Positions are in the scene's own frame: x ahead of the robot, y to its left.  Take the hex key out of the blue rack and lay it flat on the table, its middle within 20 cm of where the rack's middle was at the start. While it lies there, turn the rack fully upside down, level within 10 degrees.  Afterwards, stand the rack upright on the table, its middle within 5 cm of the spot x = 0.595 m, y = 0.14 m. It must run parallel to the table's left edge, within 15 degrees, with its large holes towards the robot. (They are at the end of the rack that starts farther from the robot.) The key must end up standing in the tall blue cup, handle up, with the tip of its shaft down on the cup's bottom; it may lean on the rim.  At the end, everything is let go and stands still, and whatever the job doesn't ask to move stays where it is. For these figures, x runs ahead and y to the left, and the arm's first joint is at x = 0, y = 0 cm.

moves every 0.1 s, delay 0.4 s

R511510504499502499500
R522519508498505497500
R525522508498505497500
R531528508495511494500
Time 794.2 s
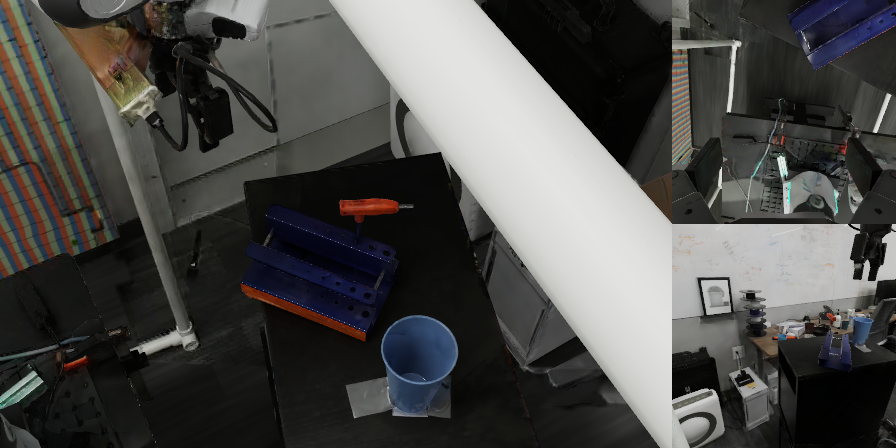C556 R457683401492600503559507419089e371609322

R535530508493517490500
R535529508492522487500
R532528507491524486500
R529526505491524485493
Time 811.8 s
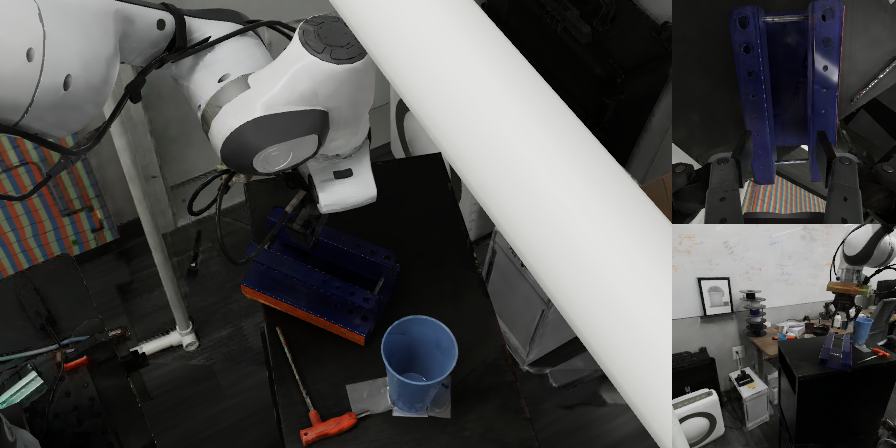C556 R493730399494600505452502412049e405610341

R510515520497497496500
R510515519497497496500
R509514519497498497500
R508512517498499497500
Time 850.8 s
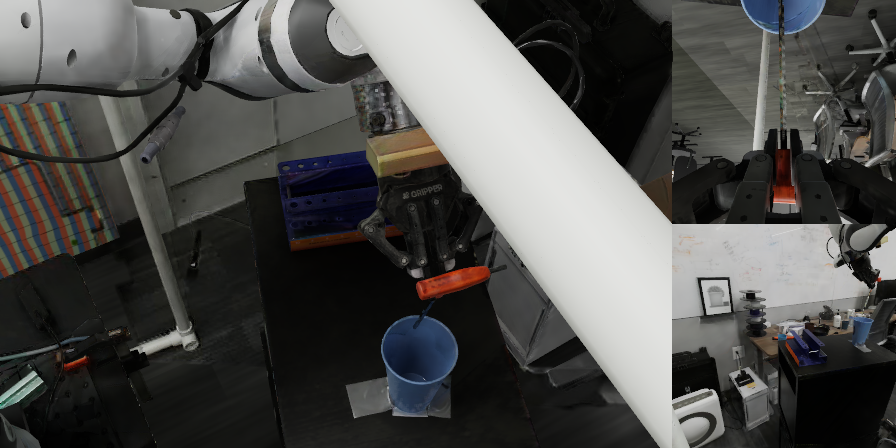C556 R525692352521572433596499529011e410611341

R498548498
R498542498
R498543498
R498544498
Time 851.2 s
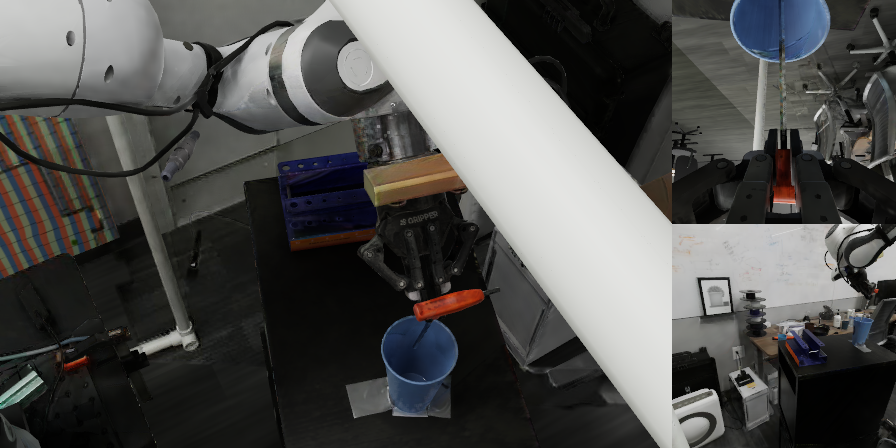C556 R525705352521570432596499529011e414613343

R497540499
R497536499
R497526499
R498517498
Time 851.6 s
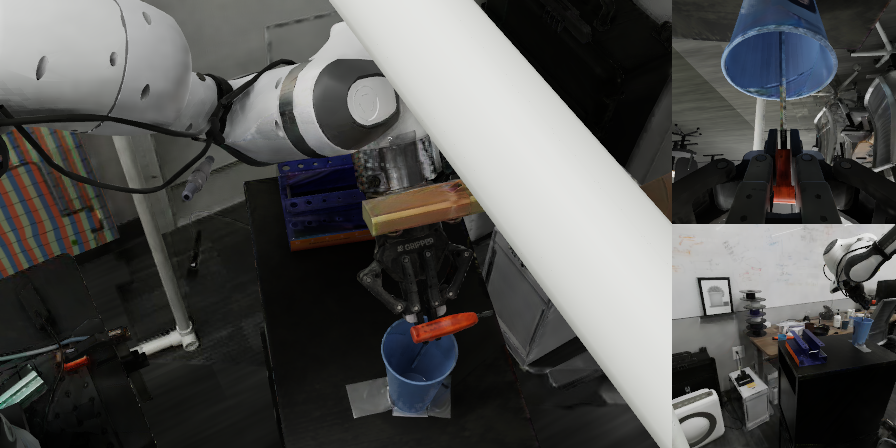C556 R525718352522570431596498529011e419615345

R497508499500500500514
R497503500500500499512
R496500501500500499512
R496499502
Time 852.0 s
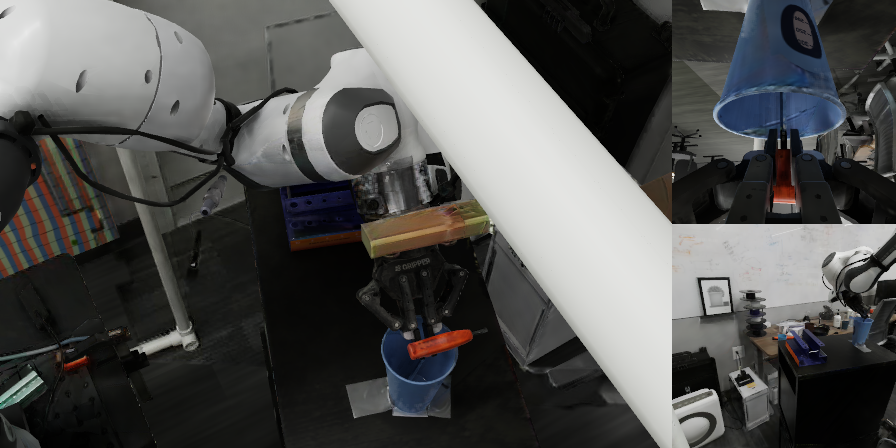C556 R525727352521569431596499528011e423617346

R494492507
R492484513
R489469521
R485457527
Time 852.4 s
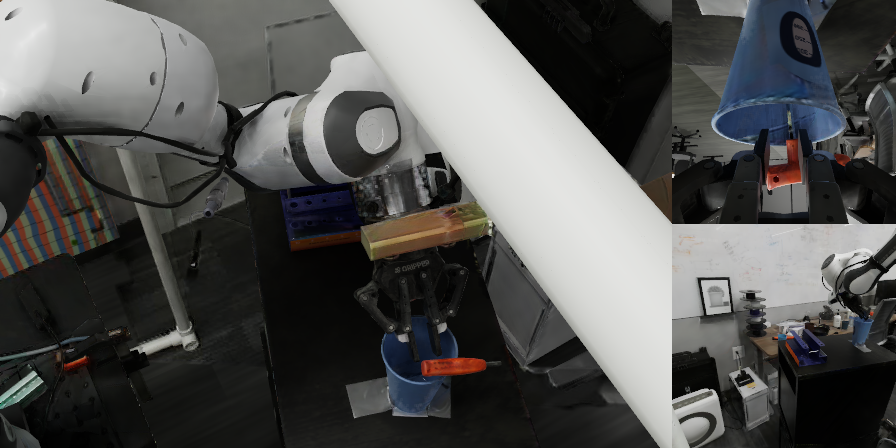C556 R525728353522569431596498529023e423618346

R482445529500501502516
R481439528500501503516
R482438522500501504539
R484439516500501504529
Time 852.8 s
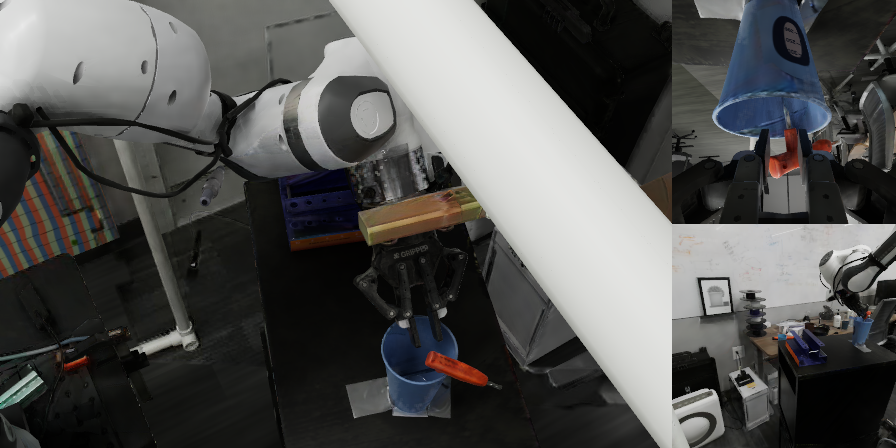C556 R525724357524569432595496530023e421617347

R486460509500501504526
R489479503500501505519
R490495500499501505509
R491502499499501505500
